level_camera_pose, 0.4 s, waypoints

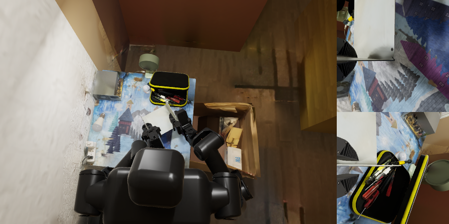R 30 1230 366, -38 64 67, 88 2 48, 22. L -119 1235 302, -32 76 56, -87 0 -49, 3. Camera 1357, 0 96 30, 100 0 0
R508807341462564567588502548022 L470809325468576556413500451003

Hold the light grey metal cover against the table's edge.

R506808343462565566588501548000 L470809326468576556413500451000
